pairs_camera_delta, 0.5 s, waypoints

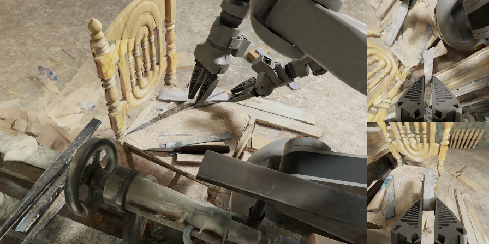R 196 -105 1268, -69 29 66, 28 -74 62, 40. L 36 -70 943, -33 74 58, 53 66 -53, 23. Camera 981, 0 -64 -77

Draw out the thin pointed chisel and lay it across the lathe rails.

R: position x=+0 y=+1 z=+1 rotation rx=+0.1 ry=+0.1 rz=+0.8 grip=-40 | L: position x=-24 y=-35 z=-116 rotation rx=-0.1 ry=-12.3 rz=-11.7 grip=-23
